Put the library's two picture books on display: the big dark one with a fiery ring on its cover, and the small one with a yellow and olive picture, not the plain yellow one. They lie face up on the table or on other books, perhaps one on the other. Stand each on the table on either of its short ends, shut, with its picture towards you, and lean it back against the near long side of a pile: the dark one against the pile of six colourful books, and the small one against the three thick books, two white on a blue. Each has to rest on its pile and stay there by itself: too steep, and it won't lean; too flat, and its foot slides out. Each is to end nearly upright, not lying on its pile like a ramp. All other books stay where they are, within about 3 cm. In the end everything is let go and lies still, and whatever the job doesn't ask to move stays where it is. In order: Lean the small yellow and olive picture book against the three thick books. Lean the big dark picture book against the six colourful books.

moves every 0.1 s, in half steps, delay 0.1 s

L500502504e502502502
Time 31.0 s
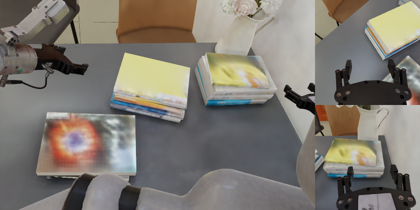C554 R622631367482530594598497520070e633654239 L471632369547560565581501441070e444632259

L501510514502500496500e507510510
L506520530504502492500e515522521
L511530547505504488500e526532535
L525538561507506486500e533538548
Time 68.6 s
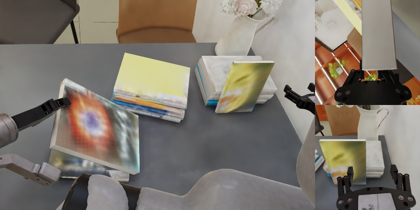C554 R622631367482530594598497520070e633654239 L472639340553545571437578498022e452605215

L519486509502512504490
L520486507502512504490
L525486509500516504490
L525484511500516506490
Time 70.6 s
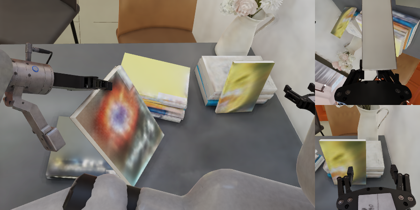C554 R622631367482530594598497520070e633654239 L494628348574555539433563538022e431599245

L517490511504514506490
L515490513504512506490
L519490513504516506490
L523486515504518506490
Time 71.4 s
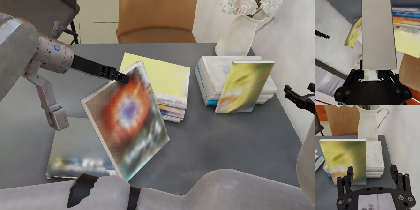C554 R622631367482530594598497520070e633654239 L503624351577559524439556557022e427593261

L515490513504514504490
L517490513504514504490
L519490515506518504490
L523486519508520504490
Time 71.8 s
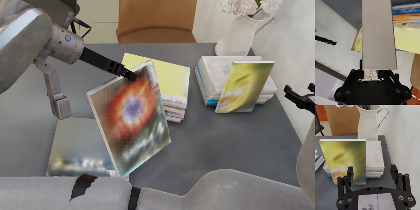C554 R622631367482530594598497520070e633654239 L507623353578561516446552566022e427591270

L517490515506514504490
L517490515506514504490
L519490517508518504490
L523488519508518504490
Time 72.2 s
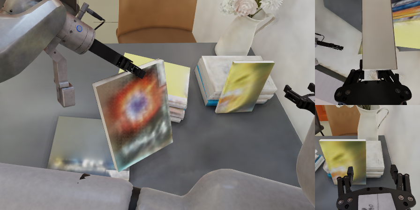C554 R622631367482530594598497520070e633654239 L512621355578562509453547575022e427588278

L517492513506514504490
L517492513506516504490
L519492517506518504490
L523492519508518504490
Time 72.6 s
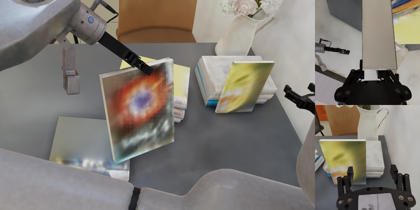C554 R622631367482530594598497520070e633654239 L516620357577564501462543582022e429585286

L517494515506514502490
L515494515506514502490
L519496517508518502490
L523496519508520502490
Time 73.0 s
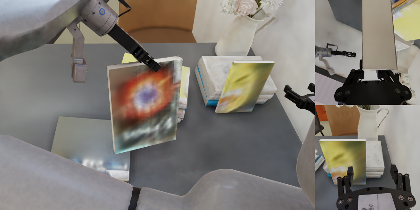C554 R622631367482530594598497520070e633654239 L521619359576565495473538588022e432582294

L515498513504514502490
L515498515506512502490e516476529
L517498517508516502490e520472531
L519492517508516504490
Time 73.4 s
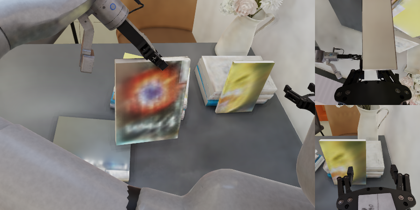C554 R622631367482530594598497520070e633654239 L525618361574566488484534593022e435579301

L515494517506514504490
L515496515506514502490
L513498515506512500490
L513500513506510500490
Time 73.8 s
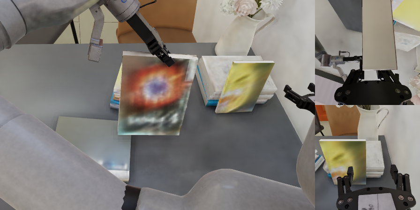C554 R622631367482530594598497520070e633654239 L529617363572567483495529595022e440575308

L511500511504508502490
L509500512504508502490
L507500512504508500490
L505500510
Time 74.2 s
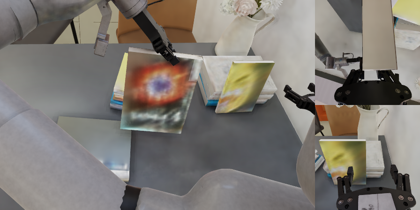C554 R622631367482530594598497520070e633654239 L531617364571568480501527596022e442574311

L505500510502504500490
L505500510504506500490
L505500510504506502490
L505500510504504502490
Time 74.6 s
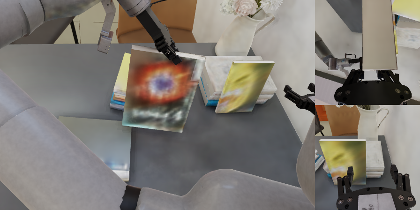C554 R622631367482530594598497520070e633654239 L533617365569568478506526596022e444573313

L505500510504504500490
L505500510502504500490
L505500510502504500490e513484509
L505500510504504500490e512484507
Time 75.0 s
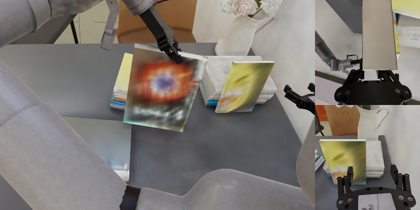C554 R622631367482530594598497520070e633654239 L534618365569568475510525596022e446572315

L503496512504504500490
L505496512504504500490
L505498512504504500490
L503500510
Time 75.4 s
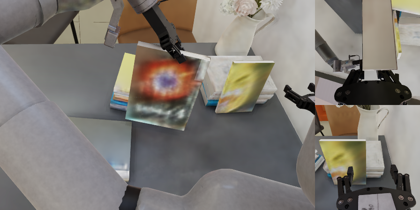C554 R622631367482530594598497520070e633654239 L536617366568569474514522596022e448570317

L498500508
L498498506
L498498506
L498498506
L496498506
L498498506
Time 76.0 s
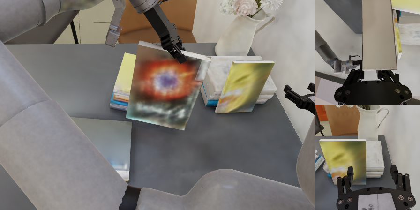C554 R622631367482530594598497520070e633654239 L536617367568569474514522596022e448570317

L498498504
hold
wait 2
L500508506
L500516508500500502490
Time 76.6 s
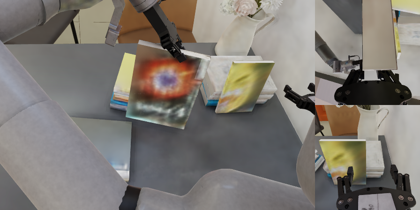C554 R622631367482530594598497520070e633654239 L536617368568569475514521597022e449570317

L502520508
L502520506
L500520506
L500518504
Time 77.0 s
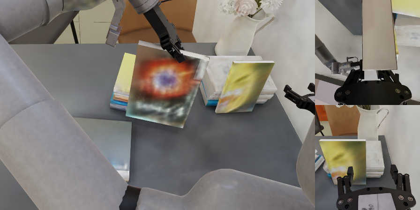C554 R622631367482530594598497520070e633654239 L536620370568569475514521597022e450571318

L500518502
L500518498
L500516498
L500516496
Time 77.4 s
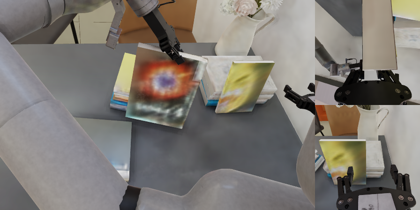C554 R622631367482530594598497520070e633654239 L536623370568570475513521597022e450572319

L500516496
L500514494
L500514494
L500514494e502494500
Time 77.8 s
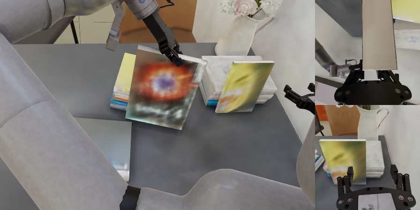C554 R622631367482530594598497520070e633654239 L536624370568570475513521597022e450572319

L498514496e504492502
L500512496
L502508496
L502508496
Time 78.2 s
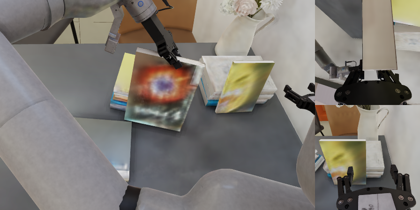C554 R622631367482530594598497520070e633654239 L536626370567570475513521597022e450571319

L502510494
L502514494
L502512496
L500510496
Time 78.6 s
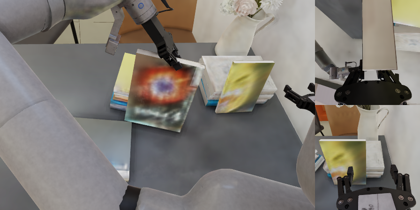C554 R622631367482530594598497520070e633654239 L536628370567570475514521597022e450572319

L500506496
L502504496
L502504496
L500504496
L500504498
hold
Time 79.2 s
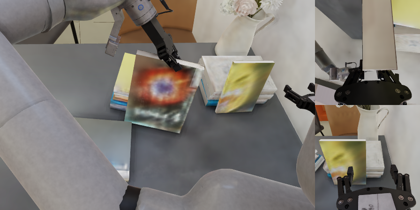C554 R622631367482530594598497520070e633654239 L536628370567570475514522597022e450572319

hold
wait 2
L500500500500502500537
L500500500500502502537
L500502502500500502531
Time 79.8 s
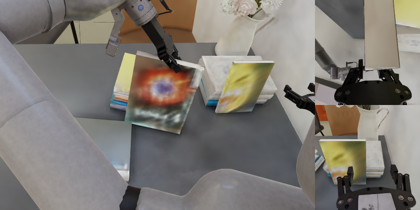C554 R622631367482530594598497520070e633654239 L536628369567569474515522596046e450572319

L498502500500500502512
hold
hold
hold
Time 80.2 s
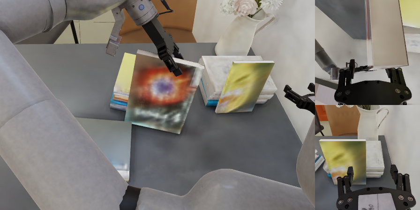C554 R622631367482530594598497520070e633654239 L536628369567570474514522597057e450572319

hold
L492492502
L484484507
L479480511
L479480511
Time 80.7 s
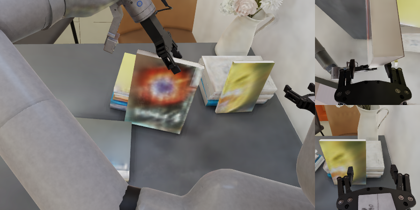C554 R622631367482530594598497520070e633654239 L534626370566570474515522596057e450571319

L478480509
L480478507502494500500
L480476505502490500500
L480476501500488500500
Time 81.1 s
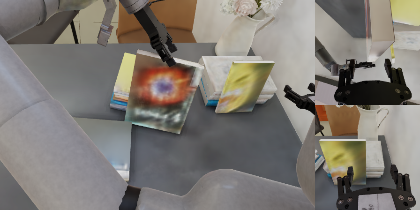C554 R622631367482530594598497520070e633654239 L530621371567570476511522597058e448570317

L482478501500488500500
L482478501502490498500
L482476501502490498500
L488484501500492500500
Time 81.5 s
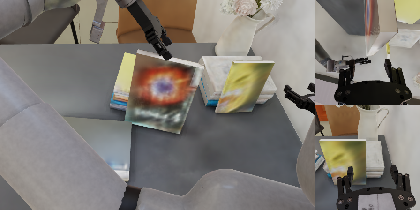C554 R622631367482530594598497520070e633654239 L526617372569570482503522598058e445570313

L496494500
hold
hold
hold
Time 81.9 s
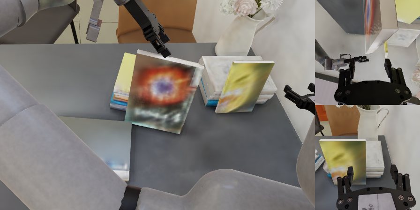C554 R622631367482530594598497520070e633654239 L525616372570570483502522598058e444570312

hold
hold
hold
hold
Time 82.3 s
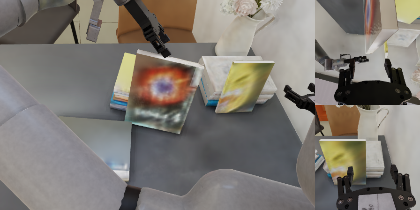C554 R622631367482530594598497520070e633654239 L525616372570570483502522598058e444570312

hold
hold
hold
hold
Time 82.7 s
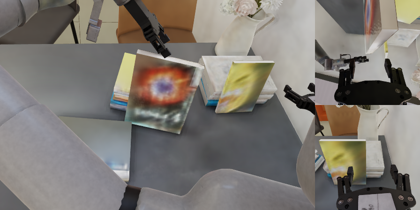C554 R622631367482530594598497520070e633654239 L525616372570570483502522598058e444570312

hold
hold
hold
hold
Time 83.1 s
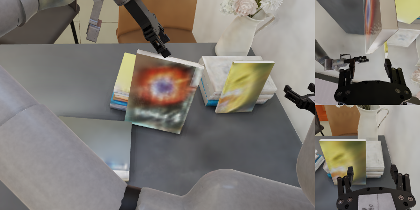C554 R622631367482530594598497520070e633654239 L525616372570570483502522598058e444570312

done
